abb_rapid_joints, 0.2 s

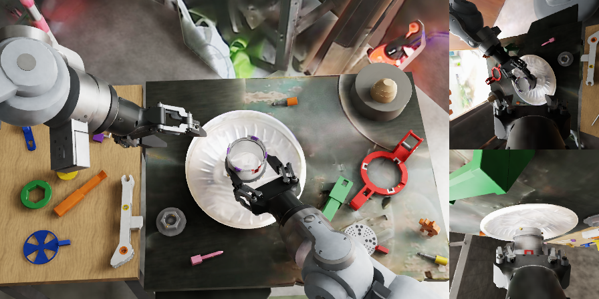R joints -49 61 -28 109 -137 28 -30, 498 51 65, 74 47 -48, -53 85 0, 66. L joints -54 -23 102 -110 17 -36 30, 463 154 212, 21 -53 -82, -2 84 -55, 76. Camera 92 60 959, 43 4 -90, 8 -100 0
T_ROB_R: MoveAbsJ [-48.9,61.4,-28.4,108.7,-137.1,28.4,-29.9], vmax, fine, tool0;
T_ROB_R: g_MoveTo 65.8;
T_ROB_L: MoveAbsJ [-53.8,-23.2,101.6,-110.2,17.2,-35.7,30.5], vmax, fine, tool0;
T_ROB_L: g_MoveTo 76.1;

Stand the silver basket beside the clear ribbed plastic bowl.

T_ROB_R: MoveAbsJ [-48.4,61.1,-29.8,107.9,-136.8,27.0,-30.0], vmax, fine, tool0;
T_ROB_R: g_MoveTo 24.5;
T_ROB_L: MoveAbsJ [-54.9,-23.6,103.0,-110.2,17.2,-35.6,29.9], vmax, fine, tool0;
T_ROB_L: g_MoveTo 75.5;
